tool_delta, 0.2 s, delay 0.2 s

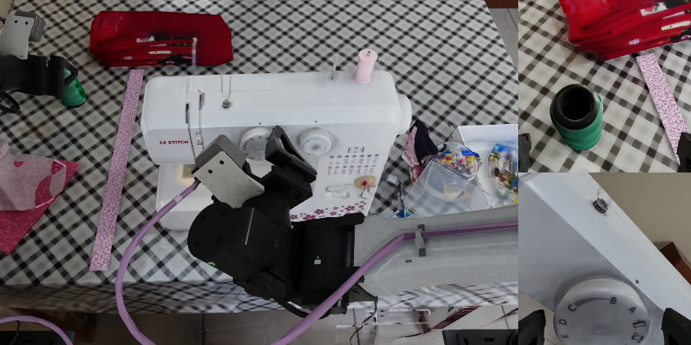R 4 465 311, -6 14 99, 68 -72 14, 67. L -384 579 568, 24 65 72, 96 -7 -26, 84. Camera 712, 0 86 51, 100 -1 0

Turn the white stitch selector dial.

R500500500500500500501 L480479517510495500501
